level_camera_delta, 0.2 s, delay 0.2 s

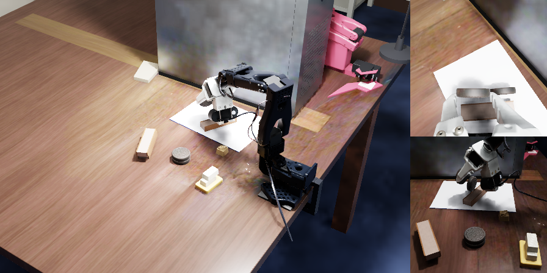R 14 764 1125, -23 81 54, 92 0 38, 40. Camera 833, 0 62 79, 100 0 0

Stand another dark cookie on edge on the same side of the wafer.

R491526496496494495489
